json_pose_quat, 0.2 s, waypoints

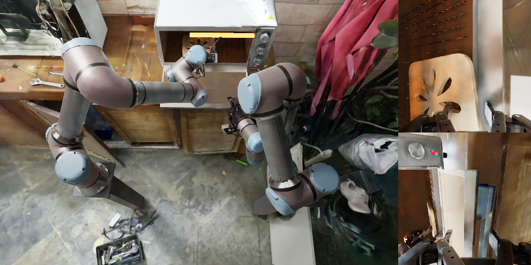R 399 -140 45, 84 36 -40, -43 -1 -90, 64. L 631 22 85, 57 2 -82, -82 -3 -57, 58. Camera -221 -18 1122, 39 2 -92, 4 -100 0
{"right": {"position": [0.399, -0.140, 0.045], "rotation": [0.478, -0.662, 0.515, -0.262], "gripper": 0.064}, "left": {"position": [0.631, 0.022, 0.085], "rotation": [0.214, -0.685, 0.664, -0.210], "gripper": 0.058}}

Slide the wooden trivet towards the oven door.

{"right": {"rotation": [0.478, -0.662, 0.515, -0.261], "gripper": 0.063}, "left": {"position": [0.617, 0.022, 0.084], "rotation": [0.221, -0.683, 0.662, -0.214], "gripper": 0.052}}
